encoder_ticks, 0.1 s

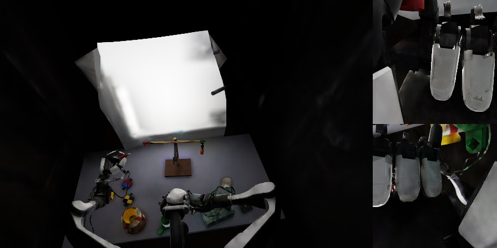R joints -39 -68 43 4 21 -54, 251 55 90, -65 65 -39, -70 -71 0, 73, tips 41 116 69, 42 16 77, 27 72 3, 40 72 -13, 54 69 -27. L joints 67 -64 86 -34 -77 -26, 527 283 253, 33 -80 50, 93 38 0, 19, tips 30 -85 66, 28 -39 68, 28 -67 7, 43 -64 -4, 59 -60 -15. Camera -71 -33 1175, 65 -4 -76, -9 -100 -3
1599,1280,2542,2089,2284,1434,73,41,116,69,42,16,77,27,72,3,40,72,-13,54,69,-27,2805,1324,3029,1658,1172,1756,19,30,-85,66,28,-39,68,28,-67,7,43,-64,-4,59,-60,-15

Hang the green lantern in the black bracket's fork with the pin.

1593,1271,2548,2093,2289,1428,69,41,116,69,42,16,77,27,72,3,40,72,-13,54,69,-27,2805,1324,3029,1658,1172,1756,0,30,-86,66,28,-39,68,28,-67,7,43,-64,-4,59,-60,-15
